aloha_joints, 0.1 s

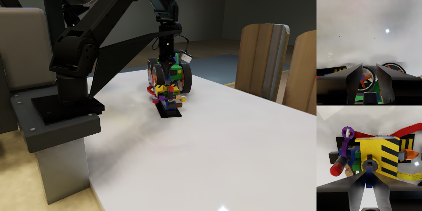R joints 28 144 116 -60 3 57, 432 -36 144, 1 0 -100, 50 87 0, 9. L joints 10 64 29 -28 6 34, 248 278 224, 43 0 -91, 41 89 19, 23. Camera -146 -737 383, 56 74 -37, 79 -61 0
[0.179, 1.119, 0.513, -0.486, 0.101, 0.596, 0.27, 0.480, 2.513, 2.031, -1.054, 0.048, 0.988, 0.10]

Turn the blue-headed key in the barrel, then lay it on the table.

[0.180, 1.119, 0.512, -0.486, 0.101, 0.596, 0.26, 0.483, 2.512, 2.028, -1.047, 0.050, 0.989, 0.00]
